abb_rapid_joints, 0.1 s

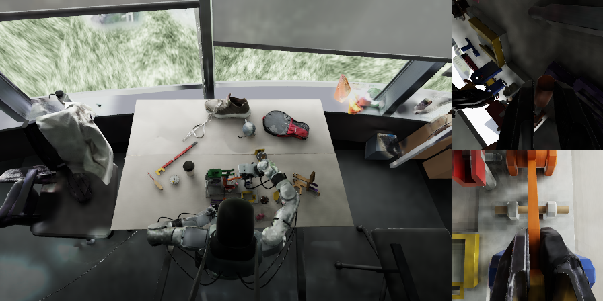R joints -88 -41 93 37 51 1 60, 327 -40 62, -8 60 -80, 99 13 0, 9. L joints -13 63 -58 -45 79 13 -34, 182 42 30, 54 -54 -64, -10 72 -69, 15. Camera -92 37 1154, 46 1 -89, 7 -100 2
T_ROB_R: MoveAbsJ [-88.2,-41.2,93.0,36.7,51.3,1.1,59.7], vmax, fine, tool0;
T_ROB_R: g_MoveTo 8.9;
T_ROB_L: MoveAbsJ [-13.3,63.3,-58.2,-44.7,79.4,12.7,-34.3], vmax, fine, tool0;
T_ROB_L: g_MoveTo 14.6;

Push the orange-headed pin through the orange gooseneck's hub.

T_ROB_R: g_MoveTo 0.0;
T_ROB_L: MoveAbsJ [-11.8,60.1,-59.6,-44.6,84.4,14.9,-36.0], vmax, fine, tool0;
T_ROB_L: g_MoveTo 0.0;
